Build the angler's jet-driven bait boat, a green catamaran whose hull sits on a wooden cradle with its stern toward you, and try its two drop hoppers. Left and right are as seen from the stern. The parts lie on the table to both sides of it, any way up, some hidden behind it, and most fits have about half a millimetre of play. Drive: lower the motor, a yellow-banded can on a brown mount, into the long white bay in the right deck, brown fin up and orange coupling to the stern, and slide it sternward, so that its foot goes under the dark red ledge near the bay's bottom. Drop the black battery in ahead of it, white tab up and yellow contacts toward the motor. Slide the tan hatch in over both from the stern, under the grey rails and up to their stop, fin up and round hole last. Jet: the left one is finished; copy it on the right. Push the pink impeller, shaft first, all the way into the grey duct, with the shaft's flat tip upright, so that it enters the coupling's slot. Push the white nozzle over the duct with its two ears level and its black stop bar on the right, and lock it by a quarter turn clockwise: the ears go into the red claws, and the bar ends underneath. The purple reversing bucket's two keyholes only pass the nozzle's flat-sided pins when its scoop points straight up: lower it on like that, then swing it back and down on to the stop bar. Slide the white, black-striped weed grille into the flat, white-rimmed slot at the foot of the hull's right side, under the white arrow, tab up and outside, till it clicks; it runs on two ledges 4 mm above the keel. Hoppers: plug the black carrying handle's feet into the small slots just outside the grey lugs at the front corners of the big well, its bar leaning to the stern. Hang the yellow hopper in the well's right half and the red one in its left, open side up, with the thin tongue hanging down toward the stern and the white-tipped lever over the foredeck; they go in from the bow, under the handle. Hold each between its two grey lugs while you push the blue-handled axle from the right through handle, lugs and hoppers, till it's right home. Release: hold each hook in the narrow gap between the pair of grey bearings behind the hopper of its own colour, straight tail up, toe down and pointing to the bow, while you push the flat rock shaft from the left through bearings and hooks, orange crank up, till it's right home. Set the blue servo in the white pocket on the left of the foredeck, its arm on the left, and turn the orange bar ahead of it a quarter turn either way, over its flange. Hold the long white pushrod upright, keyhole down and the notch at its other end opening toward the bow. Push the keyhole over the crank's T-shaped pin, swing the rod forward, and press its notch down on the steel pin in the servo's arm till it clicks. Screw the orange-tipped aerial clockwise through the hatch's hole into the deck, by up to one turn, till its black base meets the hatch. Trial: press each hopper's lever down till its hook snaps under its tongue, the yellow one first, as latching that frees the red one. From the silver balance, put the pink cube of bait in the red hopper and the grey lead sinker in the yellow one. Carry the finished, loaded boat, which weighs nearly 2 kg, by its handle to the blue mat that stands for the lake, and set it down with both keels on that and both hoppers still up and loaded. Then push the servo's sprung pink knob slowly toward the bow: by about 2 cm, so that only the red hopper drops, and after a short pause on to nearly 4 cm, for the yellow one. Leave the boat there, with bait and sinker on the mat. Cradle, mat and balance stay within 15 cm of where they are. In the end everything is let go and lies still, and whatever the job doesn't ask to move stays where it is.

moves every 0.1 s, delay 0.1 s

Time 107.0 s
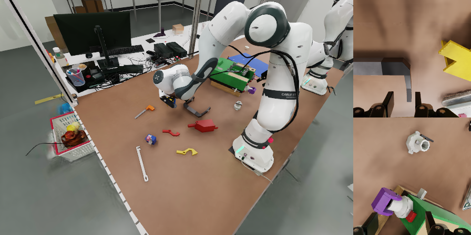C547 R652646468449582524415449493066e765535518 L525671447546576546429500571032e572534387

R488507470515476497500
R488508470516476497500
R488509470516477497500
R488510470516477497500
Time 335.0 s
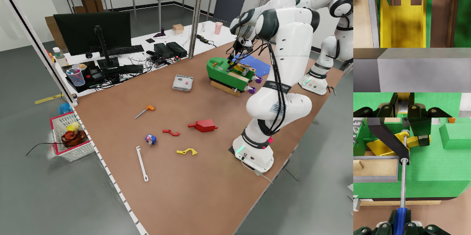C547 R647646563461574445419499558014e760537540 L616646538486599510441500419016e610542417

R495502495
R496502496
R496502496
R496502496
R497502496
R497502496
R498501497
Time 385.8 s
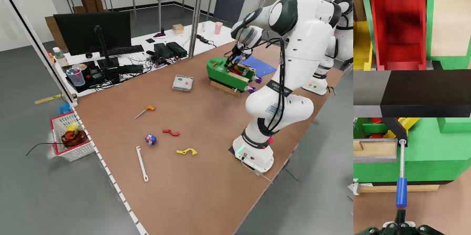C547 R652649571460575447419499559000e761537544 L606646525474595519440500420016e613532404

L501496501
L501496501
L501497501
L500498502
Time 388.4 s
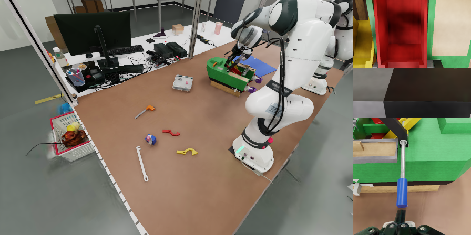C547 R652649570460574446419499559000e761537544 L606646525474595520441501419016e613532404

R497500496
R496500494
R494500492
R493500491
R492500491
R493501493
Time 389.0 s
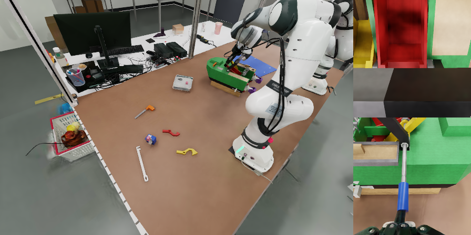C547 R651648569461574446418499558000e761537544 L605646525474594520441500419016e613532404

R492501492
R491502490
R491502491
R492502492
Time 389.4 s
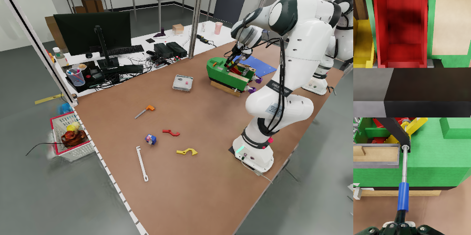C547 R650648568461574445418499557000e760537544 L605646525474594520441500420016e613532404

R492502492
R492502492
R492502492
R492502492
R492501493
R494501496
R497502501
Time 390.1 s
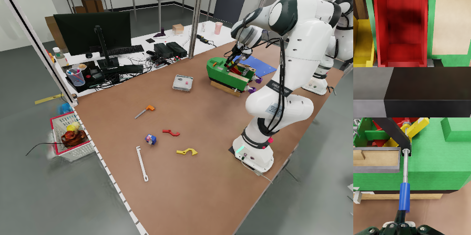C547 R649648565461574446418499558000e760537543 L605646526474594520441500420016e613532404

R499502505
R500502505
R501501505
R501501505
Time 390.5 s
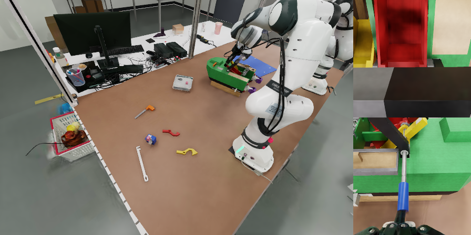C547 R648649565460574446419499559000e760537542 L605646526474594520441500420016e613532404

R502500504
R502500504
R502500503
hold
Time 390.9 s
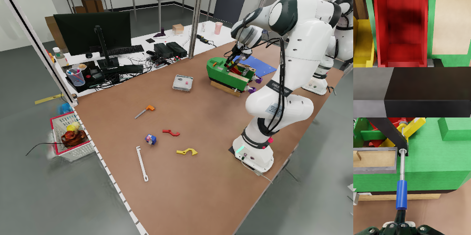C547 R648649566460574446419499559000e760538543 L605646526474594520441500420016e613532404

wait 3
R499500496
R497500493
R493500489
R490500485
R488500483
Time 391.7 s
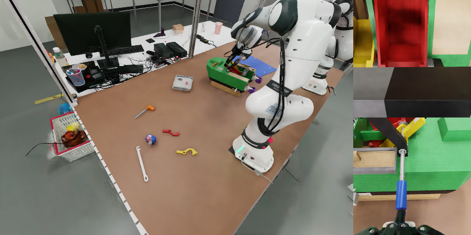C547 R648649565460574446419499559000e760538543 L605646526474594520441500420016e613532404

R488500483
R488500484
R488500484
R488500485
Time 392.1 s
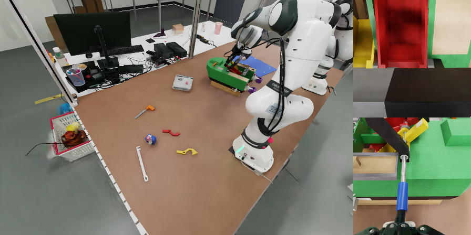C547 R646649562461575446418499558000e759538542 L605646526474594520441500420016e613532404

R490500488
R490500488
R490499488
R491499490
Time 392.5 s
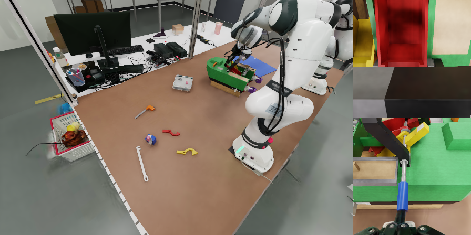C547 R644649560461575446418499558000e758538541 L605646526474594520440501420016e613532404

R492499491
R494499493
R494499494
R494499494
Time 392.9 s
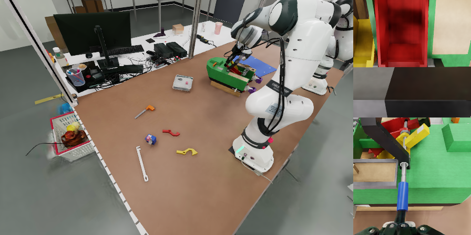C547 R643649559461575446418499558000e758539541 L605646526474594520440501420016e613532404

R495499494
R496499495
R498500497
hold
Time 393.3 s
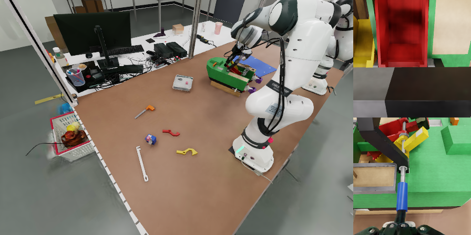C547 R642649557460574446419499559000e758539540 L605646526474594520440501420016e613532404

hold
hold
R501500502
R501500502
R501500502
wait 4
L500500499500500499520
L500500499500500499520
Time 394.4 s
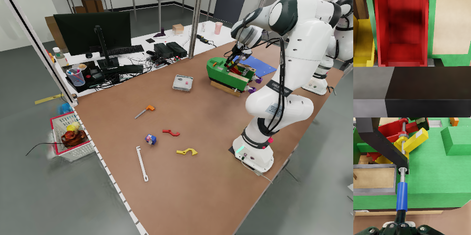C547 R642649557460574446419499559000e758539540 L605646526474594520440501420016e613532404

L500500499500500499520
L499501496499499500512
L498502494
L497502494
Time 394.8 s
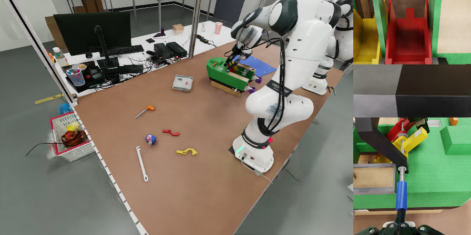C547 R642649557460574446419499559000e758539540 L606645527475594522440503420036e613532404

L497502494
L498502495
L498501496
L498500497
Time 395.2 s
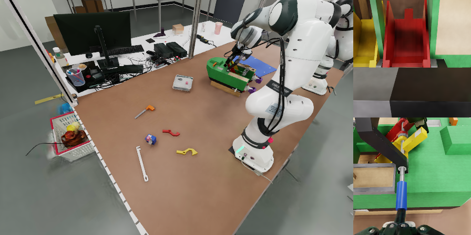C547 R642649557460574446419499559000e758539540 L606646526475594521440502420036e613532404

L499499498
hold
L503485497
L507473494
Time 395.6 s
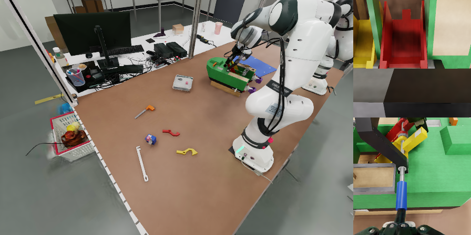C547 R642649557460574446419499559000e758539540 L606646526474594520441501419036e613532404

L510463494
L512459495500499499500
R499501497 L502465503502493497500
R497501495 L491474512503486495500
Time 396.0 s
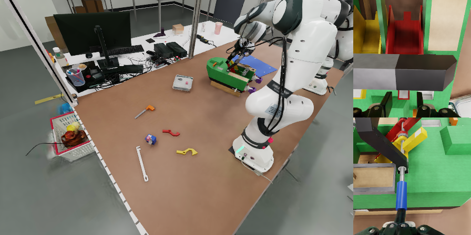C547 R642649557460574446419499559000e758539540 L607636524474595520443502418036e613529399

R495500492 L480484514504480494488
R493500489 L471491513504477494488
R491500487 L466496506504476493490
R489500486 L465499501504475493500
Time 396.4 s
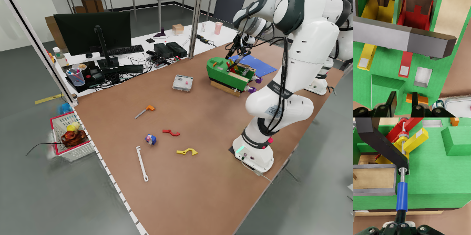C547 R642649557460574446419499559000e758539540 L603630524476595519457508410024e612528397

R488500484 L464501494504475493500
R487499484 L464501488504475493500
R487499484 L463501481504475493500
R487499485 L463502475504475493500
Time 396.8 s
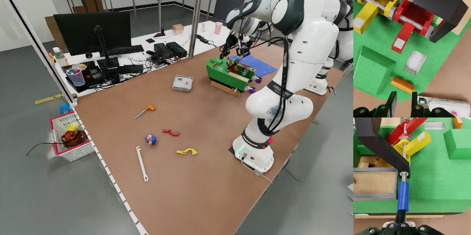C547 R640649554461575446418499557000e757539539 L589630522478596517486514402024e609528396

R489498488 L475501480503483495500
R491498492 L476502478504483496500
R492498494 L475503477504482496500
R493499495 L480504481504485496500
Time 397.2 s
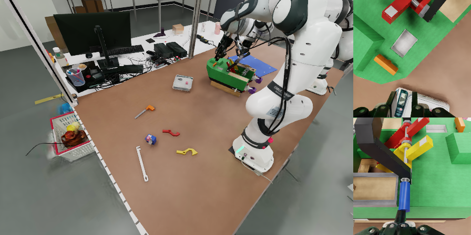C547 R639649552462575446418499557000e756540539 L580630515480597514508516402024e607526392

R493499495 L476505479505484496500
R493499495 L473505477505483495500
R495499496 L476505481505485496500
R497500498 L474505478505484496500
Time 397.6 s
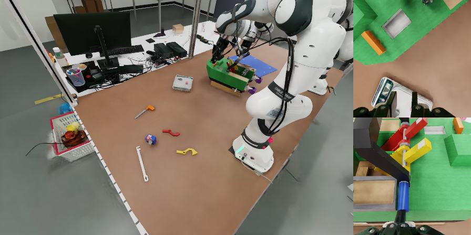C547 R638649551461575446419499558000e756540538 L572632507482598512526516405024e606525388

L473505476506482496500
L476505479505484497500
L475505476505484497500
L473506474505483497500
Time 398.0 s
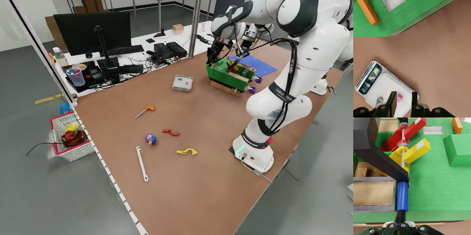C547 R638649551460575446419499559000e756540538 L563633498483598510543517411024e604524383

L476505477505484497500
L474506475505483497500
L473506473505482497500
L475506476505484497500
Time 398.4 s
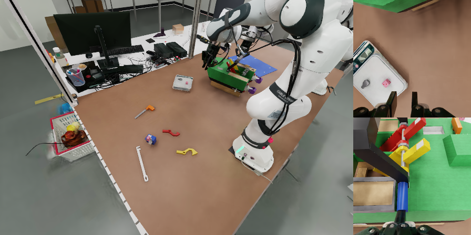C547 R638649551460575446419499559000e756540538 L555635489485598509559516421024e603523379

L474506474505484497500
L473506472505483497500
L475506474505483498500
L474506473505483498500
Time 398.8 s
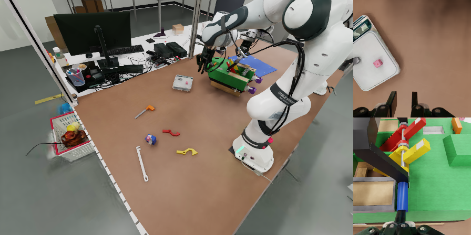C547 R638649551460575446419499559000e756540538 L547638479487599508573515433024e602522375

L474507472505482498500
L475506474505483498500
L474507472505483498500
L473507471504482498500
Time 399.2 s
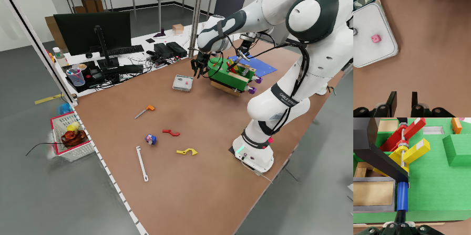C547 R638649551460575447419499559000e756540538 L540640469489599507584513447024e601521371

L474507473504483498500
L474507472504483499500
L473507471504482499500
L474507472504483499500
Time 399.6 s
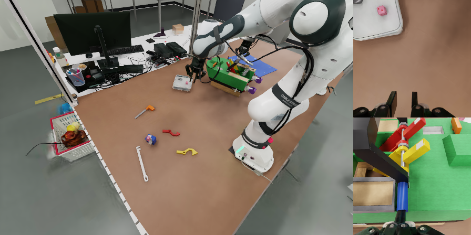C547 R637649551460575447419499559000e756540538 L533643458491599506593511464024e600521368

L474507471504483499500
L473508470504482499500
L474508471503483500500
L474508470503482500500
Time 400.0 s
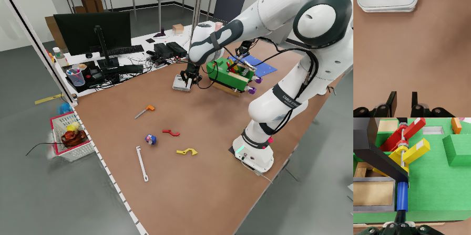C547 R637649551460575447419499559000e756540538 L526646446493600505598508481024e599521365

L474509469503482500500
L475508471503483500500
L474509469503482500500
L474509468503481500500
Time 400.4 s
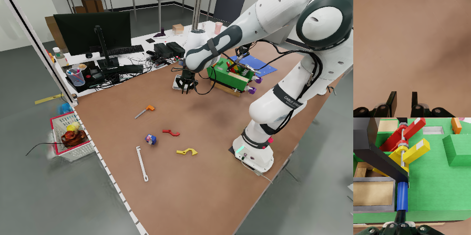C547 R637649551460575447419499559000e756540538 L520649435495600504600505499024e598521364

L475509470502482501500
L475510469502482501500
L474512468502482501500
L475512470501483501500
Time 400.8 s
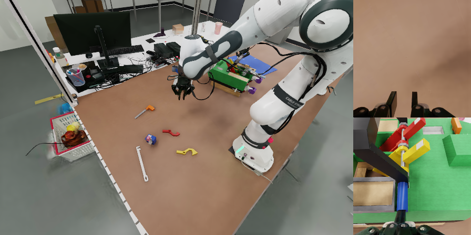C547 R637649551460575447419499559000e756540538 L514652424497600504598503518024e598521362

L474514468501482501500
L474515466500481501500
L475515469500482501500
L476516466500482501500
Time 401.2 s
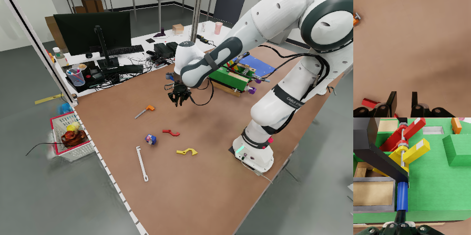C547 R637649551460575447419499559000e756540538 L510656412498600503593500536024e596521362

L477517464499481501500
L479515468499483502500
L481516466499482502500
L483516468499482502500
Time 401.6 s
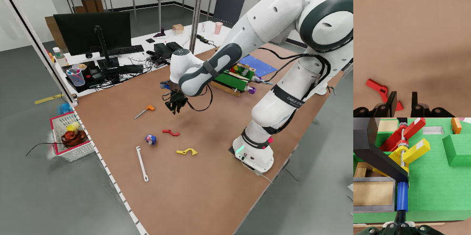C547 R637649551460575447419499559000e756540538 L507660401500600502585499552024e594522363

L485515469499483502500
L486512478499488502500
L489510482499490503500
L490509485499491503500
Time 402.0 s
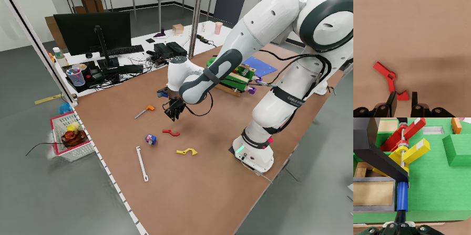C547 R637649551460575447419499559000e756540538 L506664392502600502576498565024e593522363

L491509486499491503500
L491508486499492503500
L491507488499493503500
L491506489499494503500
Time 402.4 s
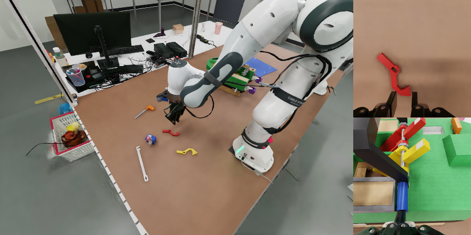C547 R637649551460575447419499559000e756540538 L507666388502600501570497571024e592522363

L490506490499495503500
L490506490499495503500
L490506490499495504500
L489505493499497504500
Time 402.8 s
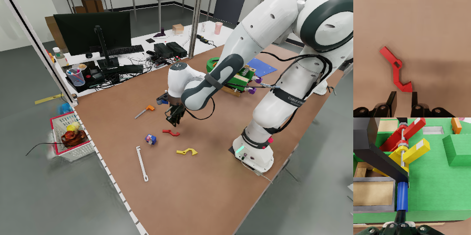C547 R637649551460575447419499559000e756540538 L508667385503600501567497574024e592522363

L489503495499498504500
L488502497499499504500
L488501497499499504500
L488501497499500504500
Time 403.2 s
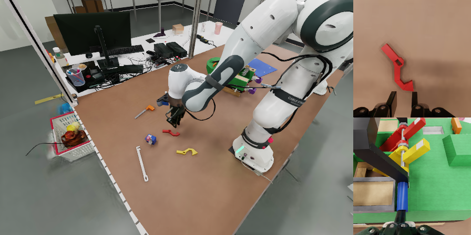C547 R637649551460575447419499559000e756540538 L508668384503600501565497576024e592522363

L488501497499500504500
L490502497
L493502497
L496501498
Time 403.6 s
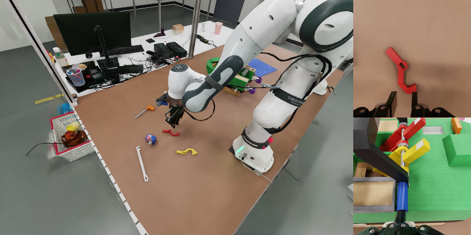C547 R637649551460575447419499559000e756540538 L506668384500600501565499576024e591522363

L497500499
L498499499
L498498500
L498498500
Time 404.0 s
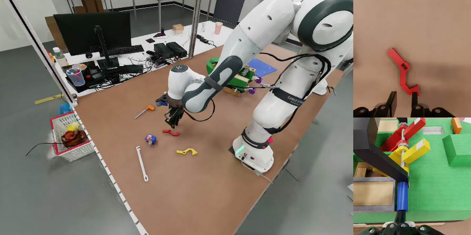C547 R637649551460575447419499559000e756540538 L506668384499600500565500576024e591523364

hold
hold
hold
hold
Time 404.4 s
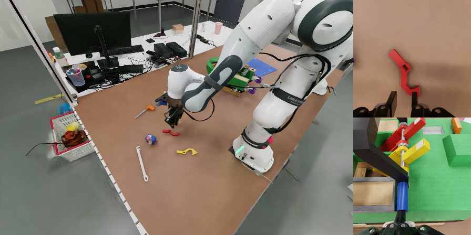C547 R637649551460575447419499559000e756540538 L505668384499600500565501576024e590523365

hold
L499512499
L496525499500501499500
R504492504 L494535499
R506485508 L492539500500503500500
R508482510 L492534501499504500500
R510478512 L493528502499504500500
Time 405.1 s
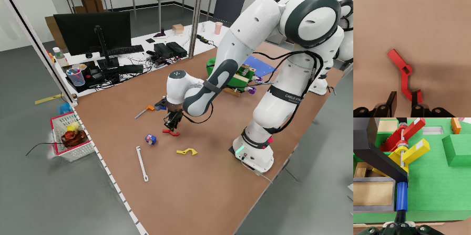C547 R637648551460574447419499559000e756540538 L505676383500600501564499577024e585525371

R514476513 L494521502500503501500
R518477513 L495516502501503501500
R521481515 L496513502501503501500
R524486516500499497500 L497510502502502501500
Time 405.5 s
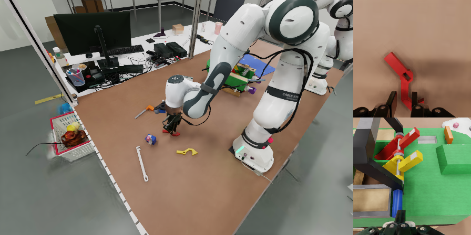C547 R635643552458573447420497560000e758539538 L504682383500600499565501576024e580528378

R524491515500499496500 L497510503
R523495513500498496500 L498511503
R523497511500498496500 L498512503
R522498511500498496500 L499512502
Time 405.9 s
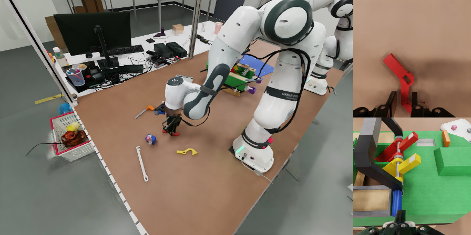C547 R636641553458573447420497560000e759538539 L503684383500600499565500576024e578529380

R521498511500499496500 L499509502
R521497512500499497500 L498506502
R519497510 L498504503
R515497506 L498503503
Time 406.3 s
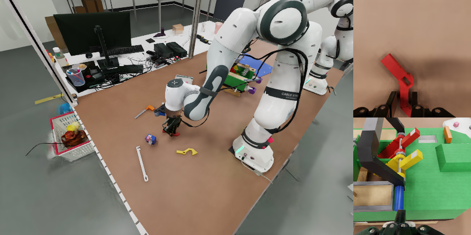C547 R638641555460574447419498559000e759537539 L503686382500600499565500576024e577530381

R510498502 L499502503
R505500499 L499502503
R501501498 L499502502
R499502498
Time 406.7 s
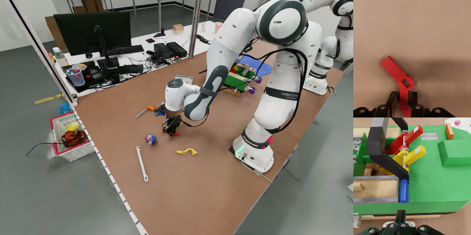C547 R642640557460574446419500559000e761536540 L503686383500600500566500575024e576530381

R497502498
R497501499
R497501499
R497501500
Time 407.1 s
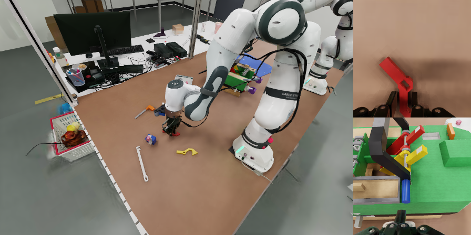C547 R642640556461574446419500559000e762536540 L503687383500600501567500575024e576530381

R497501501
R497501502
R497501502
R497501502
R503490493499507497530 L500500500500500500476
R508480484497514494530 L500500500500500500476
R509480484497513494528 L500500500500500500478
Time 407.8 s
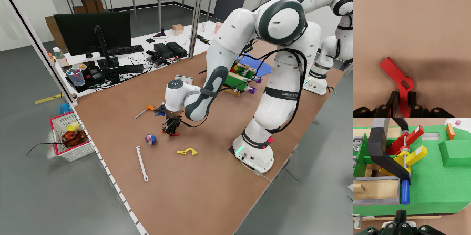C547 R641639555460574446420501561007e762535539 L503687383499600501567500575017e576530381

R517473479495516493518 L500485501500500500488
R523470478494520491508 L500470503500500500490
R526470480493521491500 L498458511500500500490
R527471479493520491500 L500451521501499498490
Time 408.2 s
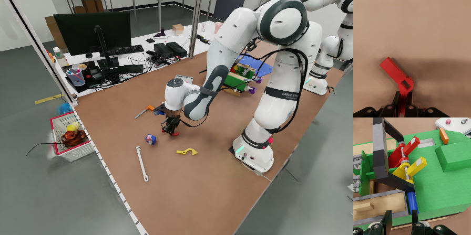C547 R643632549457575450431508572030e769531537 L501684383498600499568502573010e577529380

R526474481493519492500 L501449527501498498490
R525476483493519493500 L504451529501500497490
R524478484493518493500 L505453528500502497490
R523479484493518493500 L506455527500504496490
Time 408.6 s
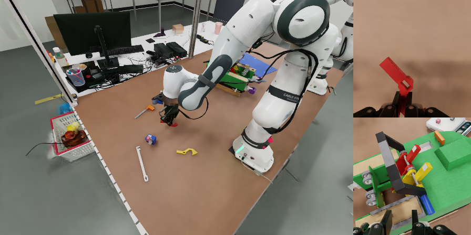C547 R647624544453575454446516582030e779526536 L499671391498600501569501572010e585525374

R519484488494513494500 L507466518499503496490
R518484488494513495500 L508467518499505496490
R518484488494515495500 L509467520499508496490
R518482486494517494500 L510463525499510495490
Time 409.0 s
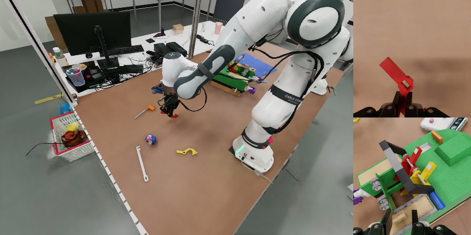C547 R651619540451575456458523588030e787523537 L499661399500600502574498568010e589523369

R516486488495513495500 L509469520499509496490
R517484487494513496500 L510469521499511496490
R517484488493514495500 L512468521499514495490
R518482487493516495500 L514465525499516495490
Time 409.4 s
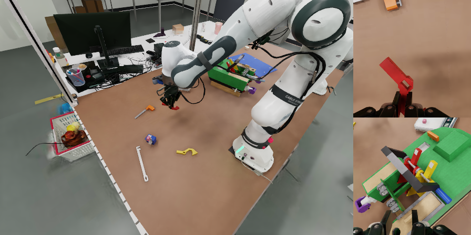C547 R654615537449576459471529591030e794522538 L500653407503600503580495560010e592523367

R515486489495513496500 L511472518498512496490
R516485488494514496500 L513472520499513496490
R517484487493515495500 L515472521499515495490
R517484488493516495500 L517471523500516495490
